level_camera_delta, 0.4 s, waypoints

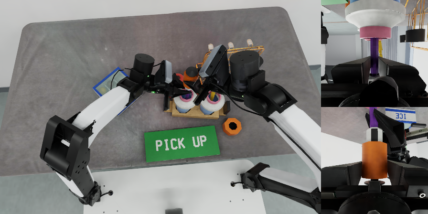R 86 526 293, -69 53 49, -59 -2 -81, 42. L 90 613 289, 96 27 -5, 5 0 100, 14. Camera 796, -1 94 35, 100 1 0

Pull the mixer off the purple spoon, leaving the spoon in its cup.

R500461501503500501485 L498524502498498503486
